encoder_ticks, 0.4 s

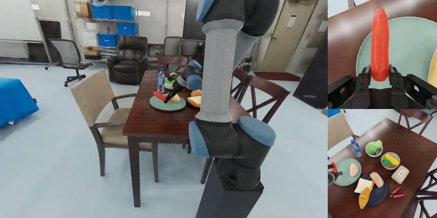R joints -179 -70 124 -154 -60 -60, 511 263 64, 15 49 -86, 90 -42 -8, 29. Camera -387 317 502, 87 -3 -49, -1 -100 5
8,1254,3455,294,1360,1364,29

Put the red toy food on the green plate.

11,1266,3461,279,1359,1366,0
